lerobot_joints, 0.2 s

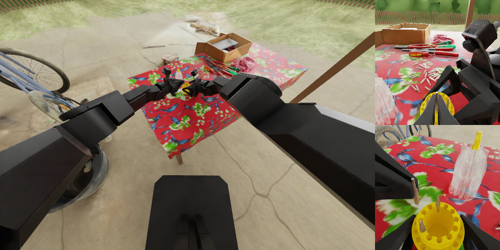R joints -63 -6 47 1 -12 46 -22, 763 39 35, 46 82 -34, 87 -49 0, 52. L joints 52 -20 -65 44 47 -30 18, 745 63 88, 61 -79 -6, -79 -61 1, 3. Torso joints 87. Base. Camera 217 26 488, 51 1 -86, 1 -100 0
{"right_j1.pos": -63.2, "right_j2.pos": -6.2, "right_j3.pos": 47.4, "right_j4.pos": 1.3, "right_j5.pos": -11.9, "right_j6.pos": 46.2, "right_j7.pos": -21.8, "right_grip.pos": 52, "left_j1.pos": 51.7, "left_j2.pos": -20.5, "left_j3.pos": -64.7, "left_j4.pos": 43.8, "left_j5.pos": 47.3, "left_j6.pos": -30.1, "left_j7.pos": 17.9, "left_grip.pos": 3, "t1.pos": 87.4, "forward.pos": 0.0, "left.pos": 0.0, "turn_left.pos": 0.0}

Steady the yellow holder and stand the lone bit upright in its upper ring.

{"right_j1.pos": -63.2, "right_j2.pos": -6.2, "right_j3.pos": 47.4, "right_j4.pos": 1.3, "right_j5.pos": -12.0, "right_j6.pos": 46.2, "right_j7.pos": -21.8, "right_grip.pos": 48, "left_j1.pos": 52.0, "left_j2.pos": -19.6, "left_j3.pos": -64.7, "left_j4.pos": 42.3, "left_j5.pos": 47.0, "left_j6.pos": -30.4, "left_j7.pos": 18.4, "left_grip.pos": 0, "t1.pos": 87.4, "forward.pos": 0.0, "left.pos": 0.0, "turn_left.pos": 0.0}
